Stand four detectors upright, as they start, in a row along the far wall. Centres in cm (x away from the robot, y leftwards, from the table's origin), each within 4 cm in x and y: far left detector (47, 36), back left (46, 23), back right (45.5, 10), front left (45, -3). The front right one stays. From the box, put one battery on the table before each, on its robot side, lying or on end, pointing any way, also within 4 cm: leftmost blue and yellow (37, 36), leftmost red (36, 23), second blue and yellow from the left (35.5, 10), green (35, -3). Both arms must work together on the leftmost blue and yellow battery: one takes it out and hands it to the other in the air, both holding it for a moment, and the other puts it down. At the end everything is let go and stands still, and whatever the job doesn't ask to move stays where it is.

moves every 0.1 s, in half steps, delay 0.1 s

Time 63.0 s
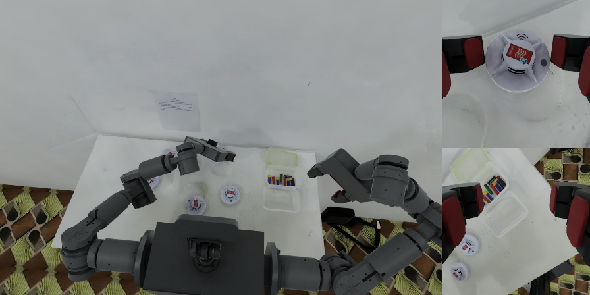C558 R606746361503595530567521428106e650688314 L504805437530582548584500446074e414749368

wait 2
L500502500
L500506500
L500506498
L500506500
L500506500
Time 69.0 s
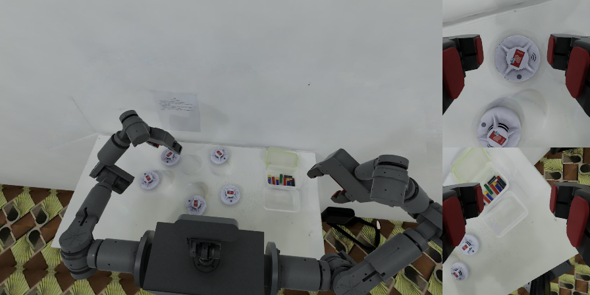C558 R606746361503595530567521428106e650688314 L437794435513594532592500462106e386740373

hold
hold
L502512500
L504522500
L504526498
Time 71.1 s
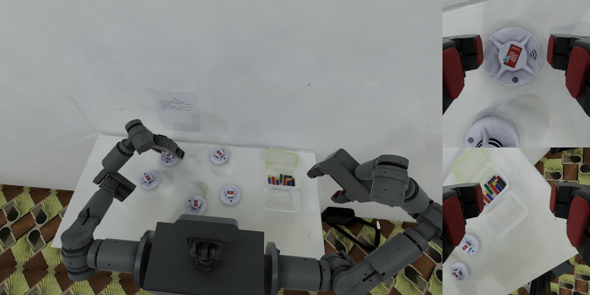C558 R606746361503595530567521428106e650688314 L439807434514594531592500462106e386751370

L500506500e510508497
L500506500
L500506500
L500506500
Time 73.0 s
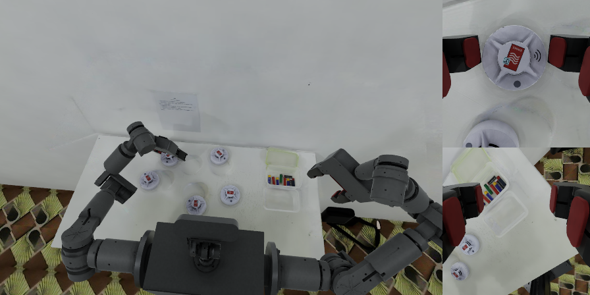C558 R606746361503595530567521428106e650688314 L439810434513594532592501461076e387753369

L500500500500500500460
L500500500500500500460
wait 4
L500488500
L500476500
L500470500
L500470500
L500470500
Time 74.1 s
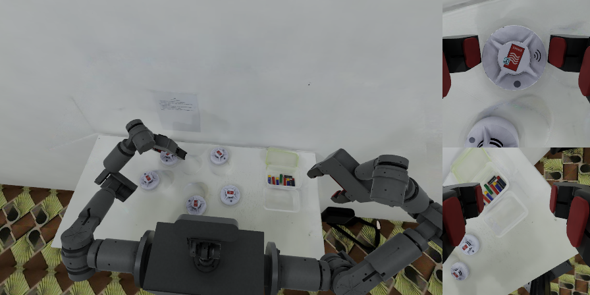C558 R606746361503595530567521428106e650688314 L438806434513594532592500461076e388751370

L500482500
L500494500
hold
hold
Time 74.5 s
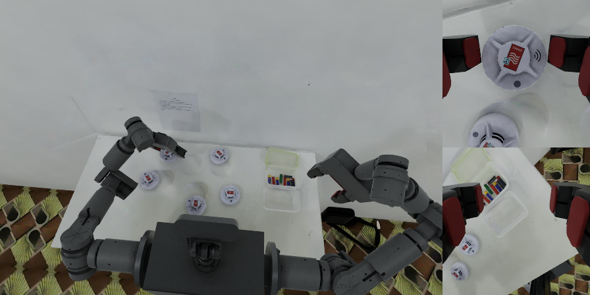C558 R606746361503595530567521428106e650688314 L438802434513594532592501461076e389748371

hold
L515502505e508496501
L554504515498500498490e531484507
L595508525e557468509
L617508531e573458509
L616506533e575454505
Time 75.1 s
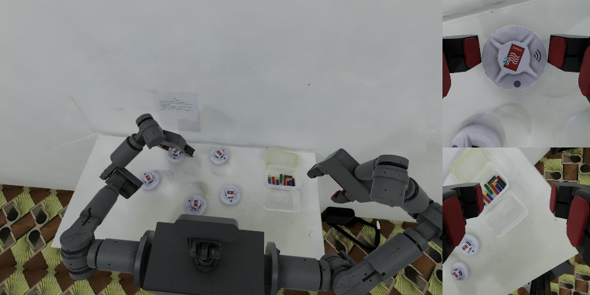C558 R606746361503595530567521428106e650688314 L452805437514595530592499462076e396744372

L595502529502500502490e566456502
L558500519e542470498
L523498510e516490498
L504498504
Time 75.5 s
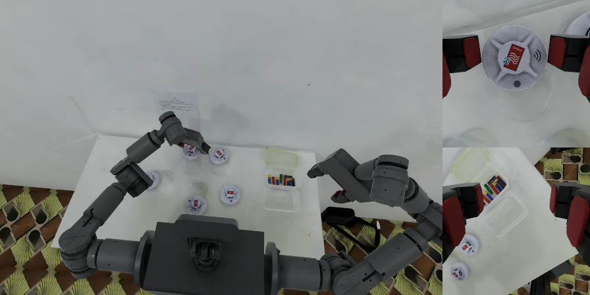C558 R606746361503595530567521428106e650688314 L468805442513594531592500461076e408737373

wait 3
L500504500
L500506500
L500506500
L500506500
L500506500
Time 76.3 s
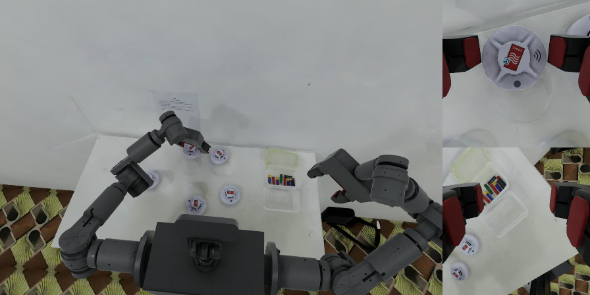C558 R606746361503595530567521428106e650688314 L468805442513594531592500462076e408736373

L498506500
L500504500
L500506500502500500490
L500506500
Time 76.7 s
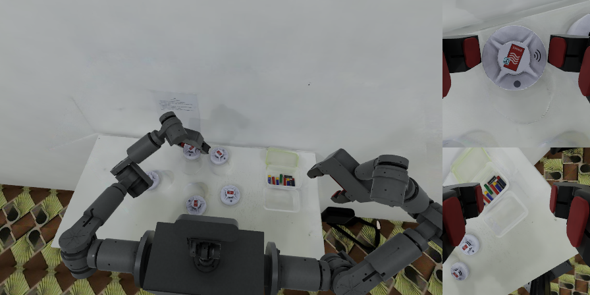C558 R606746361503595530567521428106e650688314 L468806442513594531592500461076e408737372

L498506500
L500504500
L500506500
L500506500
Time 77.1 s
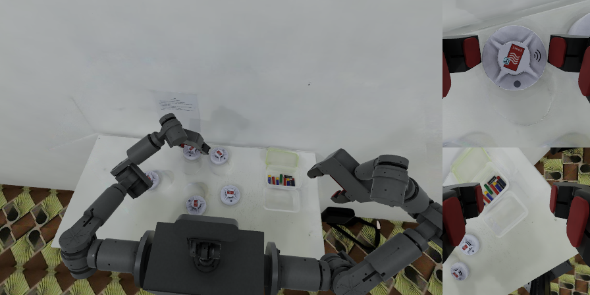C558 R606746361503595530567521428106e650688314 L468808442513594532592500461076e407739372

L500504500
hold
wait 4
L500502500500500500540
L500502500500500500540
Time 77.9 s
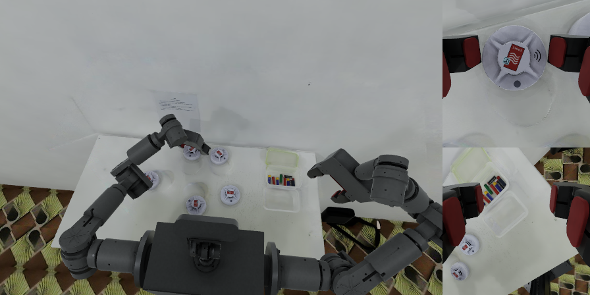C558 R606746361503595530567521428106e650688314 L468808442513594532592500461076e407739372

L500500500500500500540
hold
hold
L500500500500500500505
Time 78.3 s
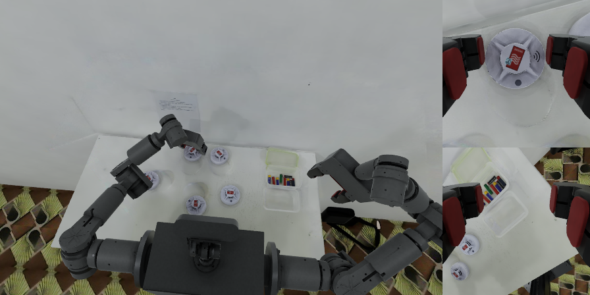C558 R606746361503595530567521428106e650688314 L468808442513594532592500461105e407739372

hold
hold
hold
hold
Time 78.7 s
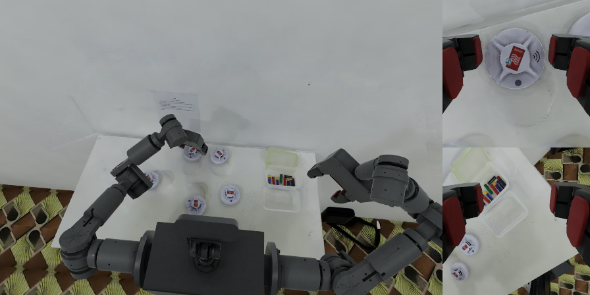C558 R606746361503595530567521428106e650688314 L468808442513594532592500461106e407739372

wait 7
L497490494
L495478490
L495474488
L497480492
L497480494
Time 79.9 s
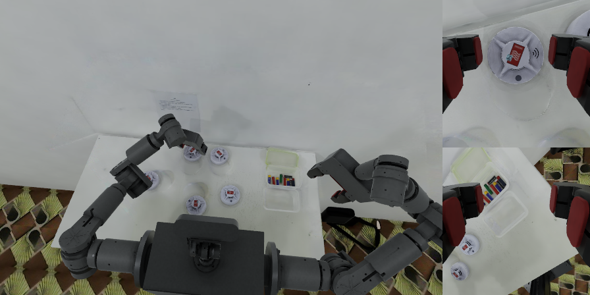C558 R606746361503595530567521428106e650688314 L467805441513594532592501461106e407738372

L498474496
L500470498
L502470498
L500472498
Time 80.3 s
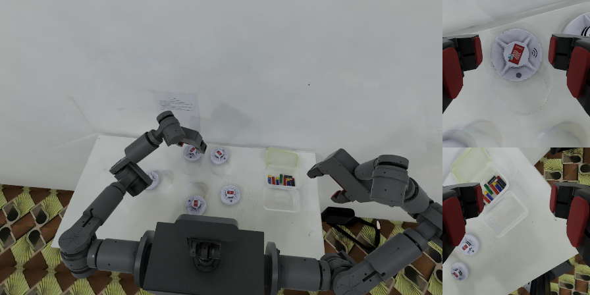C558 R606746361503595530567521428106e650688314 L467800440513594532592501462106e407735373

L500476498
L500488500
hold
hold
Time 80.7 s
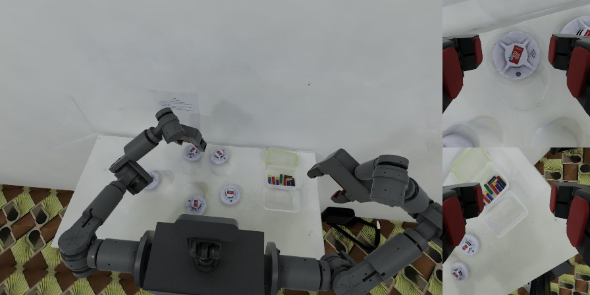C558 R606746361503595530567521428106e650688314 L467796440513594532592501462106e408732373

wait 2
L498502498500502498500e494504501
L491508493496506498500e484506502
L481520488494510499500e476508502
L470528483490516499500e462516504
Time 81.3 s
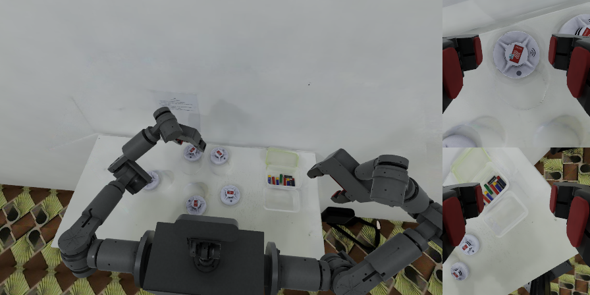C558 R606746361503595530567521428106e650688314 L466796439515594531591499459106e405733373

L462532476488522497500e452518503
L455534470487526495500e440522502
L450534465487528493500e430524499
L446530461489532491500e423526495
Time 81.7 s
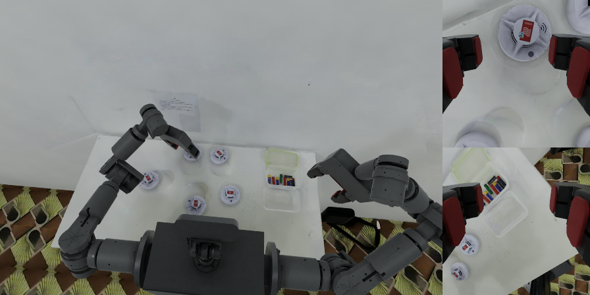C558 R606746361503595530567521428106e650688314 L457803434521596520583493444106e395737374

L444524457491534489500e417526490
L440520456495536486500e412524484
L439510454497538486500e410522478
L437502452500538484500e409516472
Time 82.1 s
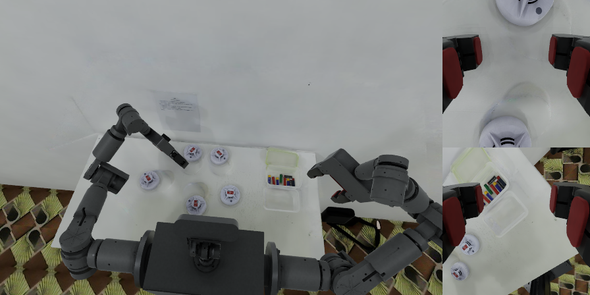C558 R606746361503595530567521428106e650688314 L445808425532594507565484425106e377742371

L439494452504538484500e408516467
L437488452506538483500e412510462
L443480451510538483500e418504460
L445476453515536485500e419502455
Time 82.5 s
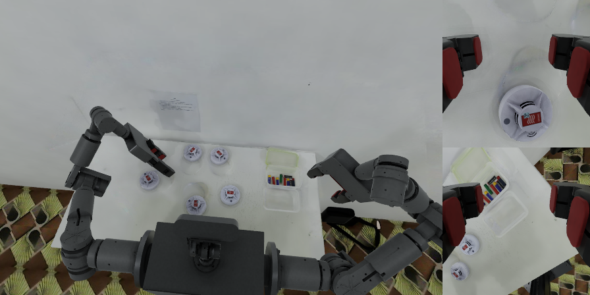C558 R606746361503595530567521428106e650688314 L433806415544590500538481410106e360744364

L449472453515534487500e427498455
L452470456515532487500e436494456
L458470460517530488500e442492457
L464472463515526491500e450492461
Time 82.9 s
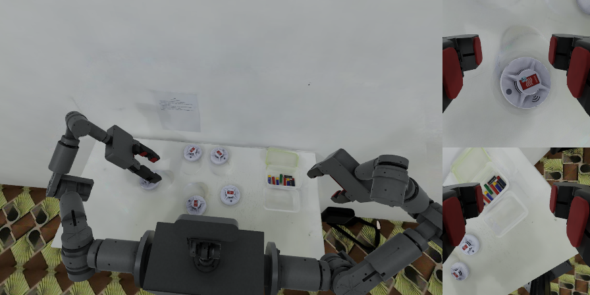C558 R606746361503595530567521428106e650688314 L423800406553585498513489401106e345743355

L471476467513522493500e459490466
L475480474512516495500e467492471
L482486480510512497500e478494478
L491492489506508497500e487496487
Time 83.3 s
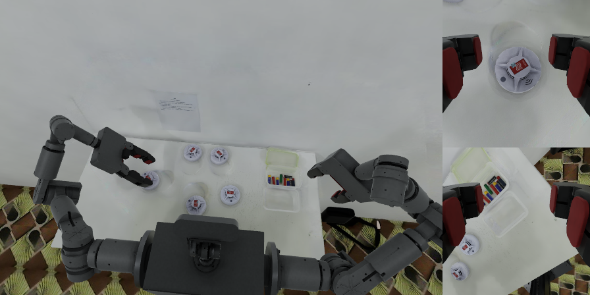C558 R606746361503595530567521428106e650688314 L417795400557582498498499400106e337741349

L497496494e496498496
hold
hold
hold
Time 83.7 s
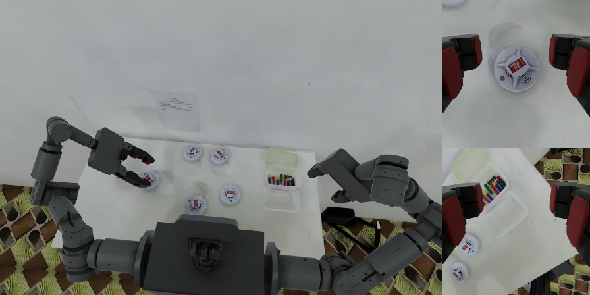C558 R606746361503595530567521428106e650688314 L417794399557582498495501400106e336741347

hold
L500512498
L500524496
L499526494
L499522494
L500518496
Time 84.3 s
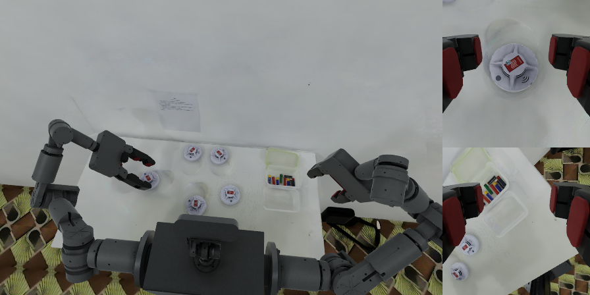C558 R606746361503595530567521428106e650688314 L417798397558582497495500400106e335744346

L500518498
L500518500
L500516500
L500514500
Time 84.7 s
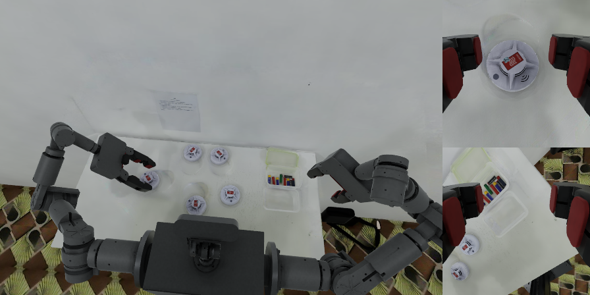C558 R606746361503595530567521428106e650688314 L417801397558582497495500400106e335746344

L500512500500498500500
L500512500
L500510500
L500510500
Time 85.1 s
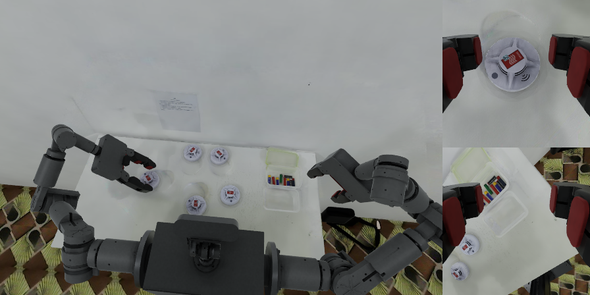C558 R606746361503595530567521428106e650688314 L417804397558582498496500400106e335747343

L500508500
L500508500
L500506500
L500504500
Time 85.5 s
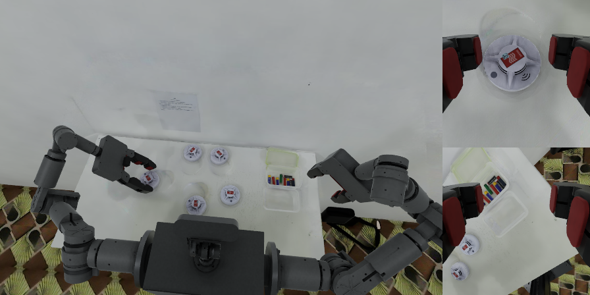C558 R606746361503595530567521428106e650688314 L417806397558582498496500400106e334748343

L500504500
L500506500
L500506500
L498506500
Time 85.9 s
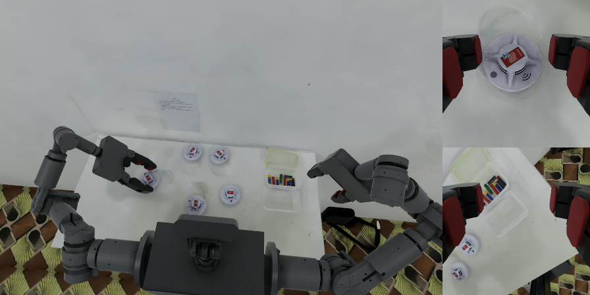C558 R606746361503595530567521428106e650688314 L417807397558582498496500400106e334749343

L500504500
L500504500
L500506500
L500506500
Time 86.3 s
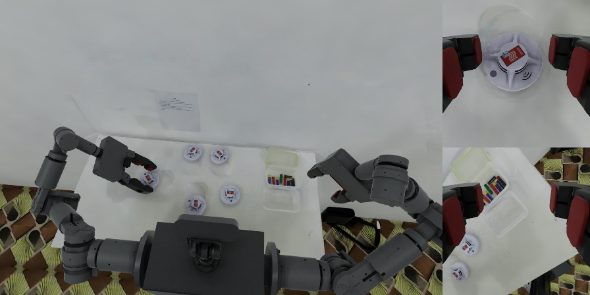C558 R606746361503595530567521428106e650688314 L417808397558582498496500400106e334749342

L500504500
L500504502
L500506500
hold
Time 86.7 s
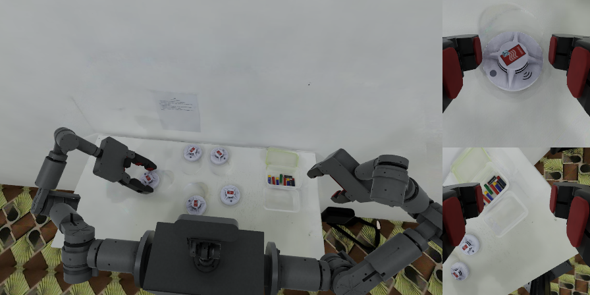C558 R606746361503595530567521428106e650688314 L417808397558582498496501400106e334749342

hold
hold
hold
L500500500500500502460
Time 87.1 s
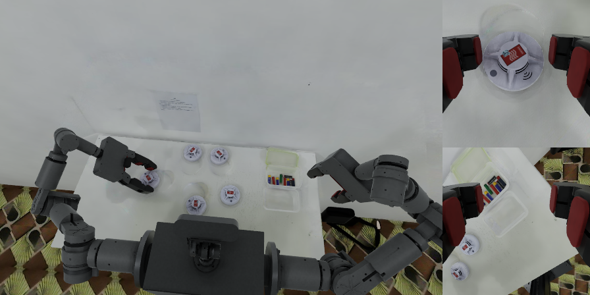C558 R606746361503595530567521428106e650688314 L417808397558581498496501400106e334750342

L500500502500500502460
L498500500500500500460
L500498500500500500460
L502500500500500500460
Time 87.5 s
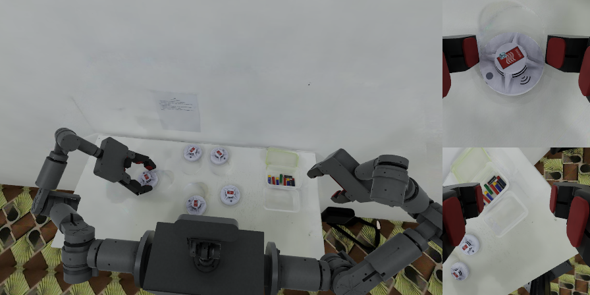C558 R606746361503595530567521428106e650688314 L417809397557582498496500400074e334750342

L500500502500500500460
L500500500500500500460
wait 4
L500488500
L500476500
L500470500
L500480500
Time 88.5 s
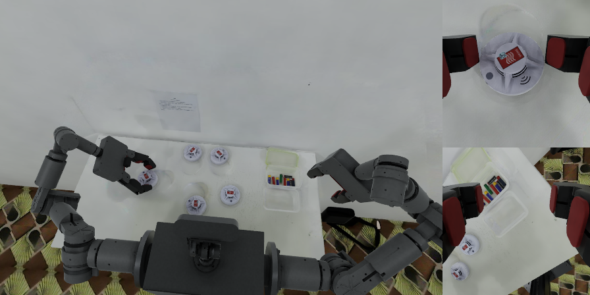C558 R606746361503595530567521428106e650688314 L417806397557582498496500400074e335748343

L500480500
L500476500
L500470500
L500470500
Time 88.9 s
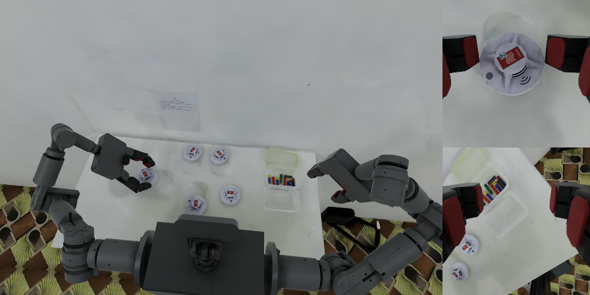C558 R606746361503595530567521428106e650688314 L417801397557582498496500400074e335746344

L500472500
L500480500
L500492500
hold
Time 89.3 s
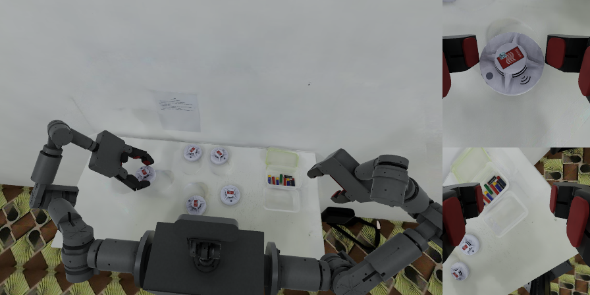C558 R606746361503595530567521428106e650688314 L417797397557582498496501400074e335743346

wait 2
L503504508498498500490e505502506
L509514527496488502490e513508513
L517526553497476506490e522516518
L525534578497466508490e533522525
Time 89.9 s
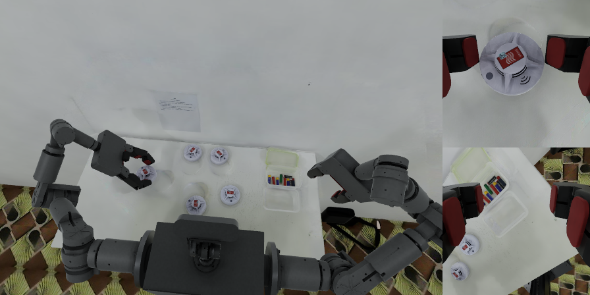C558 R606746361503595530567521428106e650688314 L418799401556583500502498400074e337744347

L535536595499458506490e541526530
L540530609500454504490e547528532
L547520612502454502490e553526533
L553510610504456500490e555522533
